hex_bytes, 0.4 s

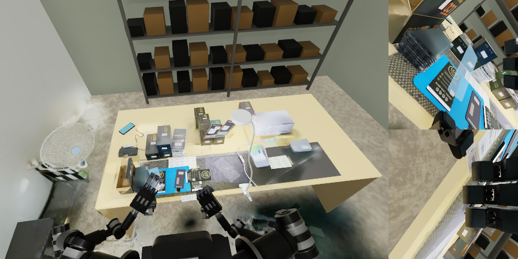R 25 1320 560, 10 73 68, -3 68 -73, 13, tips -110 -72 125, -95 -92 113, -66 -105 120, -45 -124 113. L -309 1191 536, -11 79 60, -5 -61 79, 110, tips -109 44 143, -155 168 131, -131 190 130, -104 209 123. Camera 1317, -3 73 68, 100 3 0

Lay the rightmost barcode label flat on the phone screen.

80E7DC7E38058057FCF798057F17F38428527E783F85C7BC8398597C08008008008008008000A0800800800800800800800800800800800800
